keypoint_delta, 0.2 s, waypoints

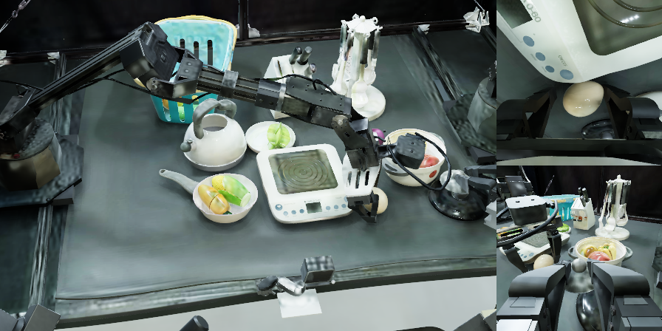R 370 782 855, -69 11 72, 72 2 69, 17. L 224 863 876, 37 93 -3, 21 -5 98, 60. Camera 887, 0 66 75, 100 0 0

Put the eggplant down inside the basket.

R500500500504500505494500495 L485452521515493492505499504
